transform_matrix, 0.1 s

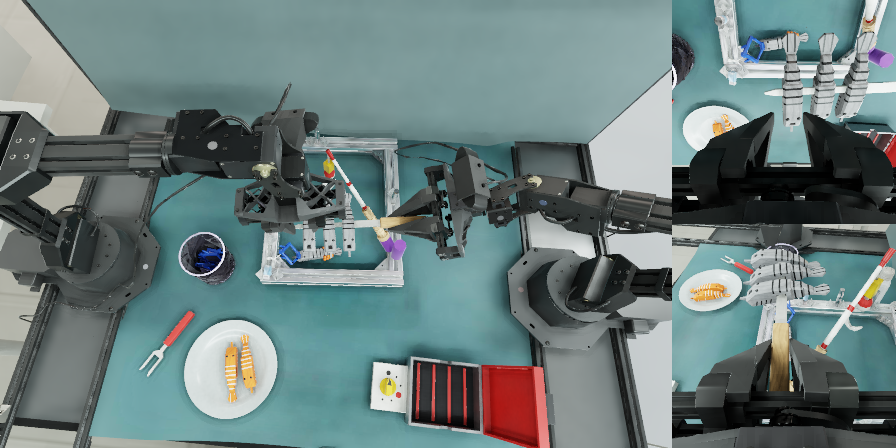R 65 -106 212, -13 91 -40, 99 14 0, 15. L 34 45 251, -1 -11 -99, 11 -99 11, 27. Camera -175 -21 802, 36 2 -93, 7 -100 1
right matrix: -0.055 0.990 -0.128 0.065 0.392 0.139 0.909 -0.106 0.918 0.000 -0.396 0.212; gripper: 0.015
left matrix: 0.994 0.107 -0.006 0.034 0.106 -0.989 -0.108 0.045 -0.017 0.107 -0.994 0.251; gripper: 0.027

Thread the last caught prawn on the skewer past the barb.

right matrix: -0.055 0.990 -0.129 0.065 0.392 0.140 0.909 -0.106 0.918 0.000 -0.396 0.211; gripper: 0.000
left matrix: 0.995 0.102 0.002 0.039 0.101 -0.978 -0.182 0.058 -0.016 0.181 -0.983 0.253
